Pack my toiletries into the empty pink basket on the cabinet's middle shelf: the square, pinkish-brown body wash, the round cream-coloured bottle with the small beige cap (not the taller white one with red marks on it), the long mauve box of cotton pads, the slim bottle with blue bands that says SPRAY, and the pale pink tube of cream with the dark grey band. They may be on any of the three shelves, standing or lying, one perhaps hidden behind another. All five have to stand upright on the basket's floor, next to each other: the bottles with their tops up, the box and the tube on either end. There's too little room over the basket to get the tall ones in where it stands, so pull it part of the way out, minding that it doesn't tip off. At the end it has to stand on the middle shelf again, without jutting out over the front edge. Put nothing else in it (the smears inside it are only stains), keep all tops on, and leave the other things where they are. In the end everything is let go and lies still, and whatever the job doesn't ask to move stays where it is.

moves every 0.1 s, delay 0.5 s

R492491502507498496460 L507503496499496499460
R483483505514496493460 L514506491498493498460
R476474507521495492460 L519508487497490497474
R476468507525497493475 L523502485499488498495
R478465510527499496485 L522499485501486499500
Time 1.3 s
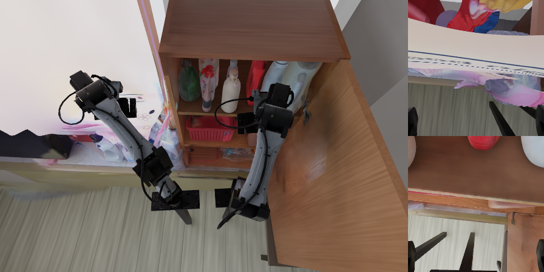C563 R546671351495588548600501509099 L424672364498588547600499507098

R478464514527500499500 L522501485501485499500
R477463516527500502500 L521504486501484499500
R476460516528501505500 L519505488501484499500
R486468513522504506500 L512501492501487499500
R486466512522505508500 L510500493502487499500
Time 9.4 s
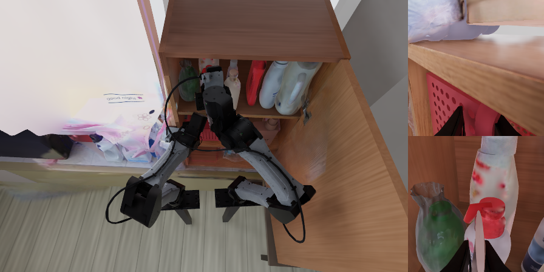C563 R503637371480519596598498520012 L483715367492576564500435576022

R482508467499477502500 L517505462478516487494
R480527474498479499500 L515504457473512492490
R480539480497481497500 L511500454472509494492
R482529487498486498500 L510496465480507495495
R484523492501488500500 L508493466482505495495
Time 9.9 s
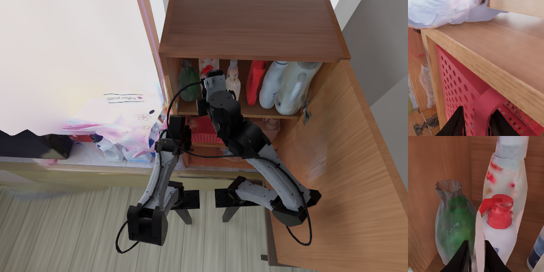C563 R502634363466517593594501534012 L482713360521578559497440580020

R487520496504490502500 L506490466482504496495
R489518498504492503500 L506491469484503496495
R490514501505494504500 L507493465481504496500
R489506503506494505500 L508492469483503496500
R489506503506495505500 L508492468483502496500
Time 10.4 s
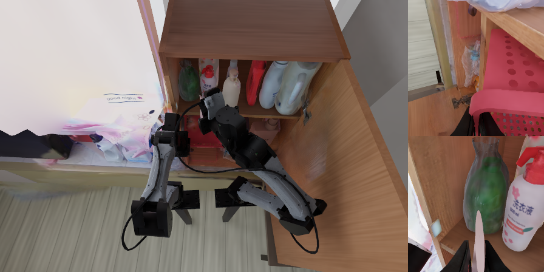C563 R498648355450524583586498552012 L483716347527591531502468595006

R491500503506496505500 L508493471485501496504
R491495502505496506500 L509495473487501496500
R492492502505496507500 L510496474487501496500
R493492502505497506500 L510495476489501496500
R493493502504497506500 L510496477489501496500
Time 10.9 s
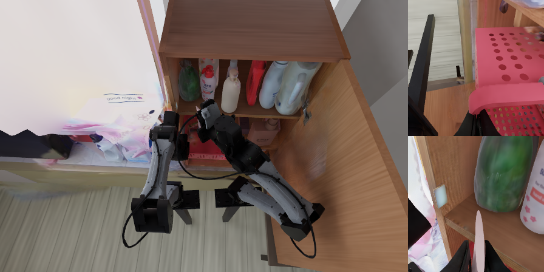C563 R496664355446528579582497557012 L483714339527595515503484599003

R493492502504497505500 L510496478489501496500
R493492502504497505500 L511496478489501496500
R494492502504498505500 L511496478489501496500
R494492502504498505500 L511496478489501496500
R495489501504498505500 L510496479490501496500
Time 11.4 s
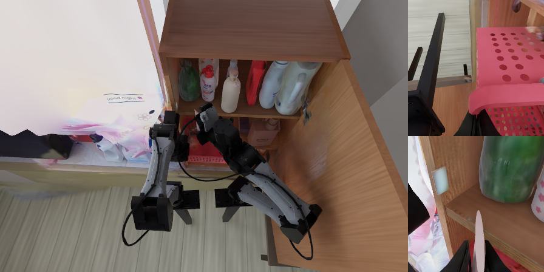C563 R494668356443527578580497560012 L483713337527596510503488599004

R496486501504498505500 L509496479491501496500
R497484501504499505500 L509497480491501496500
R497485501504499505500 L509497480491501496500
R497485500504499505500 L508497481491501496500
R497485500504499505500 L507497484493501497500
